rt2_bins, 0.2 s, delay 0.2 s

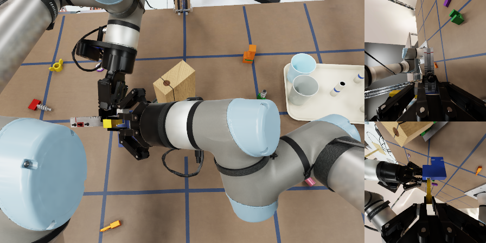R 398 132 313, 29 79 -54, -87 -1 -49, 18. L 453 176 221, -85 23 -47, 46 -9 -88, 27. Camera 170 -22 809, 41 3 -91, -2 -100 -4

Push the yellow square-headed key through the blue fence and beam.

0 129 128 127 128 128 128 255 128 128 128 128 128 128 255
